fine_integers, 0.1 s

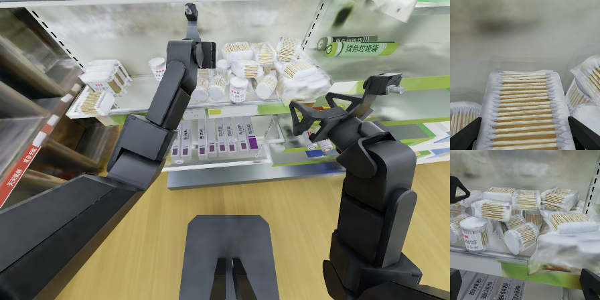R 478 -183 123, 95 29 -8, 29 -96 0, 99. L 743 104 99, 90 -13 -42, -14 -99 3, 70. Base. Camera 218 24 343, 50 0 -87, 0 -100 0
47840,-18291,12316,-21515,-3254,-19799,9924,74344,10399,9944,25675,-1562,16323,6967,0,0,0

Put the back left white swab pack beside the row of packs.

47840,-18291,12310,-21521,-3243,-19788,9926,73932,13035,11371,25777,-1086,16740,2896,0,0,0
